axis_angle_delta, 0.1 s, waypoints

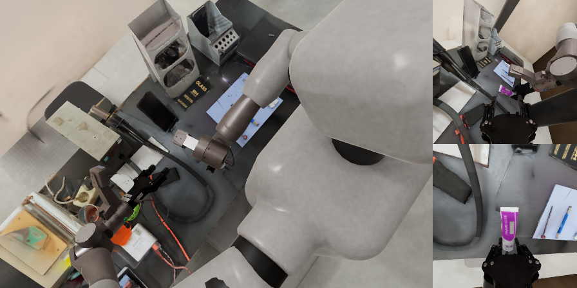R 233 14 71, 5 -14 -99, 16 -98 15, 29. L 329 173 198, 9 -95 -31, -76 -27 60, 56. Camera 56 219 1112, 20 -23 -95, -76 -65 0

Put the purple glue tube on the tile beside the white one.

right position: 1.3 -3.1 -0.1; rotation: 0.02 0.11 0.99 13.9; gripper: 1.8
left position: 0.0 0.0 0.0; rotation: 0.83 -0.12 0.55 0.1; gripper: 5.7
